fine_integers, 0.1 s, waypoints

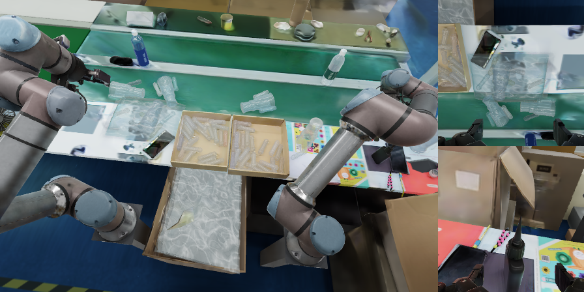R 478 -765 101, -81 -7 -59, -14 99 8, 87. L 370 439 421, 46 -1 -89, 1 100 -1, 87. Camera -171 -30 1003, 51 3 -86, 11 -99 2
47754,-76537,10118,2053,-21874,-75,8691,36994,43886,42051,154,26666,-130,8741

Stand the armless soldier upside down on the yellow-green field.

48217,-76308,10712,1828,-21588,-267,8760,36996,43888,42053,154,26665,-129,8742
